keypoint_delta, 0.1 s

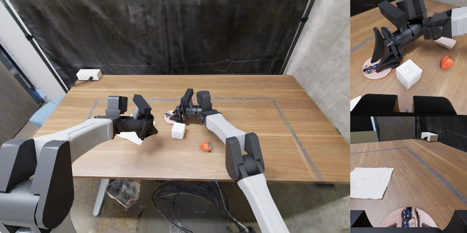R -21 623 589, -91 24 34, 35 1 94, 42. L -92 542 419, 75 51 43, 52 -5 -85, 0. Camera 637, -1 73 68, 100 2 0

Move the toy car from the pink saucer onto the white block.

R500500500508500520492500480 L500500500500500500500500500
